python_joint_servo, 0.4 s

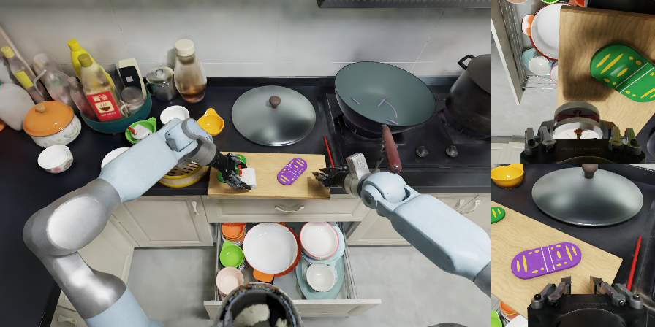R joints -73 -40 44 112 121 -25 0, 559 -229 55, 65 32 -69, 47 -88 4, 29. L joints 98 66 -63 -82 82 -11 -59, 523 6 61, 2 -64 -77, 100 4 -1, 66. Camera 2 18 891, 58 0 -82, 0 -100 0
right.servo_j([-1.275, -0.691, 0.767, 1.959, 2.116, -0.442, 0.005])
right.gripper.move(0.029)
left.servo_j([1.704, 1.154, -1.098, -1.432, 1.437, -0.195, -1.023])
left.gripper.move(0.066)

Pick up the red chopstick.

right.servo_j([-1.228, -0.666, 0.708, 2.028, 2.300, -0.358, 0.281])
right.gripper.move(0.028)
left.servo_j([1.689, 1.168, -1.081, -1.427, 1.418, -0.186, -1.031])
left.gripper.move(0.025)
